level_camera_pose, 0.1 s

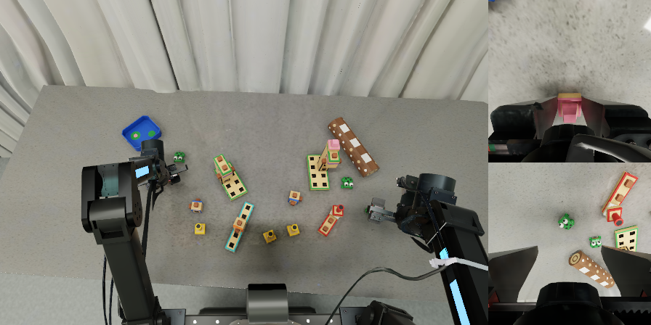R 361 743 195, 8 96 28, -95 -1 31, 79. L -285 921 375, -9 97 24, -94 0 -35, 31. Camera 936, -2 90 43, 100 2 0
R590686299508596528405499531079 L429730344491597524406500465031

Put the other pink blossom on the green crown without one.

L429727343491597524406500465000
